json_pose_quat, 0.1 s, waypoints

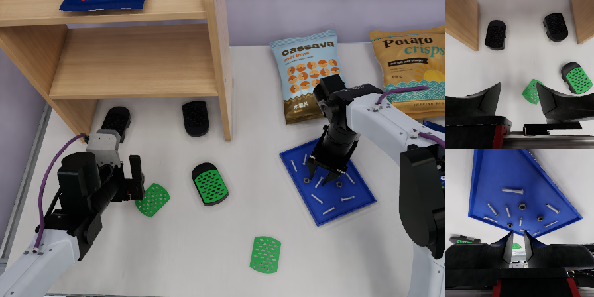R 333 -161 37, -4 6 -100, -50 -87 -3, 25. L 316 290 84, 81 -3 -59, -5 -100 -1, 83. Camera -14 -12 852, 46 9 -88, 4 -100 -8
{"right": {"position": [0.333, -0.161, 0.037], "rotation": [0.022, -0.966, 0.256, 0.028], "gripper": 0.025}, "left": {"position": [0.316, 0.290, 0.084], "rotation": [0.008, 0.890, -0.022, 0.454], "gripper": 0.083}}

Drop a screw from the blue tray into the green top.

{"right": {"position": [0.323, -0.162, 0.035], "rotation": [0.017, -0.963, 0.263, 0.045], "gripper": 0.024}, "left": {"position": [0.315, 0.289, 0.084], "rotation": [0.009, 0.892, -0.023, 0.452], "gripper": 0.082}}
